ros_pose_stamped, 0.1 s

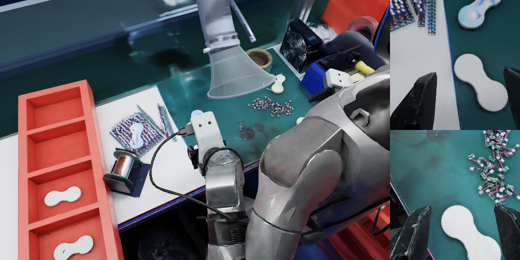R 172 -139 79, 40 56 -73, 84 -54 4, 44. L 189 181 93, 72 -9 -69, -11 -99 1, 45. Camera -83 324 642, 49 -23 -84, -43 -91 0
right_pose: {position: {x: 0.1720, y: -0.1394, z: 0.0786}, orientation: {x: -0.813, y: -0.449, z: -0.333, w: 0.162}}
right_gripper: {position: 0.0442}
left_pose: {position: {x: 0.1886, y: 0.1811, z: 0.0931}, orientation: {x: 0.918, y: -0.048, z: 0.393, w: 0.028}}
left_gripper: {position: 0.0446}

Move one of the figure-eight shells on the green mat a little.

right_pose: {position: {x: 0.1739, y: -0.1464, z: 0.0704}, orientation: {x: -0.793, y: -0.518, z: -0.276, w: 0.163}}
right_gripper: {position: 0.0438}
left_pose: {position: {x: 0.1868, y: 0.1678, z: 0.0758}, orientation: {x: 0.932, y: 0.028, z: 0.362, w: 0.000}}
left_gripper: {position: 0.0436}
